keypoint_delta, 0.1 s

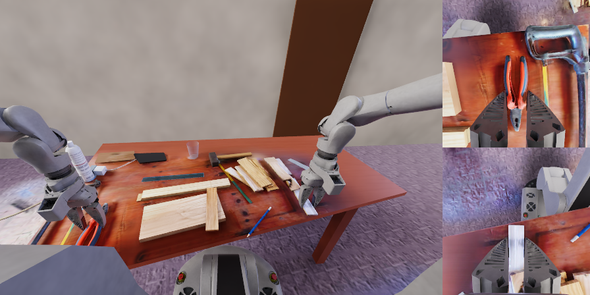R 356 545 463, 0 100 0, -100 0 -5, 43. L -470 541 368, 0 100 0, -99 0 -17, 54. Base. Camera 562, 0 51 86, 100 1 0

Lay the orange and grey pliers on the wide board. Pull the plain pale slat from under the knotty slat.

R500500500483500499517500501 L500500501518500502483500496 B500500500
